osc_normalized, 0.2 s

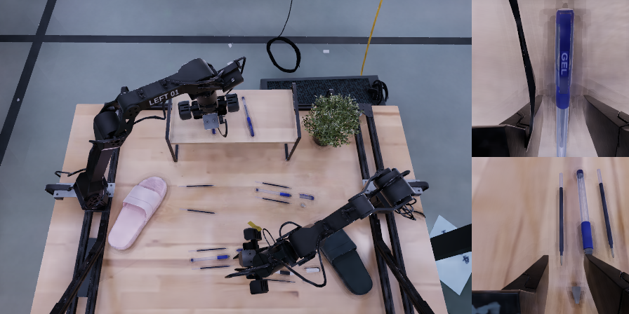R -194 6 43, -7 70 -71, 99 10 1, 25. L 242 92 161, 15 -2 -99, -16 99 -4, 28. Camera -300 20 1051, 41 -1 -91, 0 -100 1

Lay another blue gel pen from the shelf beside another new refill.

[0.000, 0.000, 0.000, 0.000, 0.000, 0.000, 0.34, -0.003, 0.003, -0.026, 0.032, -0.005, -0.002, 0.29]
